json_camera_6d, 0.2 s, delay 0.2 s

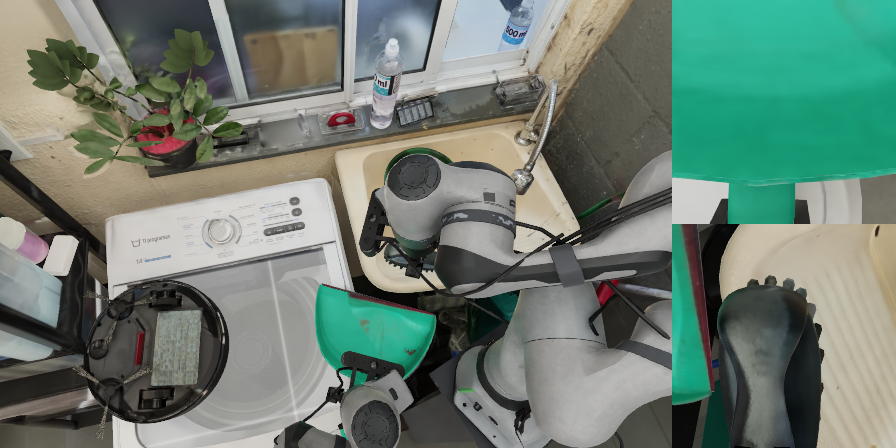R 172 66 873, 20 36 91, 26 -92 30, 12. L 45 381 940, -3 26 96, 97 26 -4, 29. Camera 987, 0 -46 -89
{"right": {"position": [0.172, 0.066, 0.873], "rotation": [-0.943, -0.179, 0.279, 0.264, -0.915, 0.304], "gripper": 0.012}, "left": {"position": [0.045, 0.381, 0.940], "rotation": [0.260, -0.929, 0.262, 0.965, 0.257, -0.044], "gripper": 0.029}}

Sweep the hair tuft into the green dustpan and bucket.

{"right": {"position": [0.172, 0.063, 0.875], "rotation": [-0.941, -0.190, 0.280, 0.270, -0.919, 0.288], "gripper": 0.000}, "left": {"position": [0.043, 0.386, 0.936], "rotation": [0.236, -0.937, 0.257, 0.971, 0.235, -0.038], "gripper": 0.000}}
